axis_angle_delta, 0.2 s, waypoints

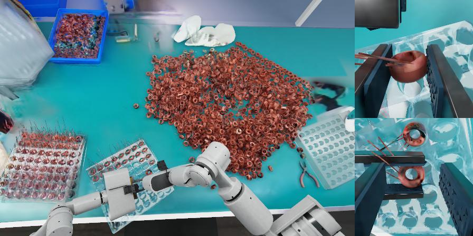R 447 63 84, 5 39 -92, 26 -89 -37, 39. L 436 79 44, 25 -87 -42, -97 -22 -11, 24. Camera 416 17 792, 37 -7 -93, -6 -100 5

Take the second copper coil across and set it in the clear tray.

right position: 0.2 -0.7 0.8; rotation: 0.71 -0.68 -0.19 0.2; gripper: 3.8
left position: -1.1 -0.6 -0.4; rotation: -0.71 0.61 0.35 2.8; gripper: 1.3
